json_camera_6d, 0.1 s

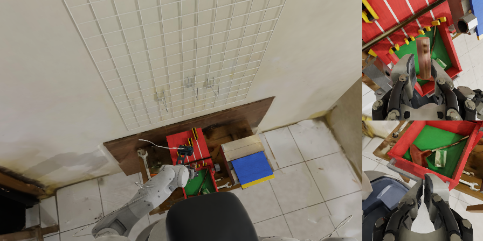R 154 423 1250, -61 -44 66, 74 -60 29, 0. L 53 242 1270, 34 11 93, 94 6 -35, 24. Camera 1481, -1 -41 -91
{"right": {"position": [0.154, 0.423, 1.250], "rotation": [-0.273, -0.668, -0.693, 0.743, -0.604, 0.289], "gripper": 0.000}, "left": {"position": [0.053, 0.242, 1.270], "rotation": [0.092, -0.992, 0.084, 0.936, 0.057, -0.346], "gripper": 0.024}}

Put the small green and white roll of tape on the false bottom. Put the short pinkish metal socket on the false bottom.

{"right": {"position": [0.159, 0.451, 1.278], "rotation": [-0.234, -0.611, -0.756, 0.731, -0.623, 0.277], "gripper": 0.000}, "left": {"position": [0.064, 0.271, 1.291], "rotation": [0.123, -0.992, 0.011, 0.910, 0.108, -0.400], "gripper": 0.000}}
